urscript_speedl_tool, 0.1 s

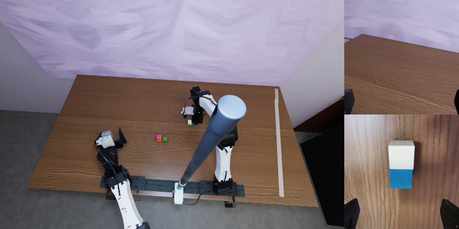R 171 938 494, 0 100 -1, 5 1 100, 72. L -300 803 340, -23 11 97, 97 -7 24, 96. Camera 1009, 2 87 49, 100 -2 0

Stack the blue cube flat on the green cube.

speedl(in_tool([0.002, 0.011, 0.079, 0.00, 0.00, 0.00]), a=5) # right
rq_move(61) # right
speedl(in_tool([0.000, 0.000, 0.000, 0.00, 0.00, 0.00]), a=5) # left
rq_move(0) # left
